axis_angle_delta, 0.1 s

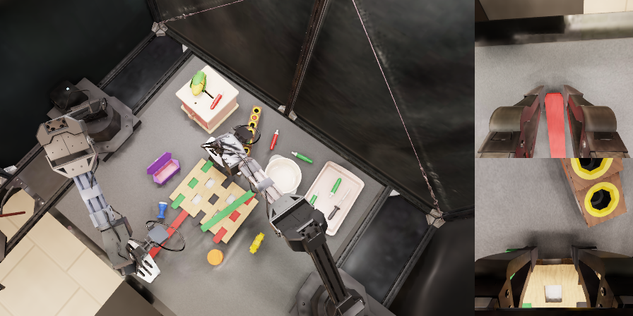R 137 51 15, -9 1 -100, -4 -100 0, 37. L -250 55 16, -2 -2 -100, 6 100 -2, 21. Camera -63 -174 1107, 22 18 -96, 61 -79 -1

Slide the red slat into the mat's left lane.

right rotation: -0.88 0.47 -0.01 0.1; gripper: 3.7
left position: 0.6 0.0 0.0; rotation: -0.29 0.84 0.46 0.2; gripper: 0.0
